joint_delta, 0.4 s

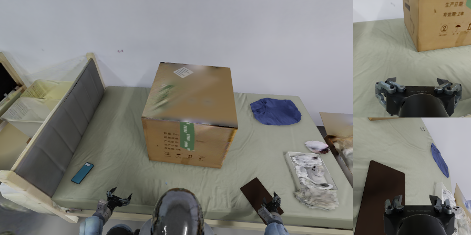R joints -133 42 74 124 7 -22 3, 344 -551 113, 80 -31 -51, 27 -57 77, 70. L joints 110 -77 -72 -137 -17 32 39, 309 328 115, 80 -21 -56, -27 -96 -4, 103. Camera -90 6 1241, 67 3 -74, 7 -100 2

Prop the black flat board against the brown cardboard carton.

R439617387368202729793477
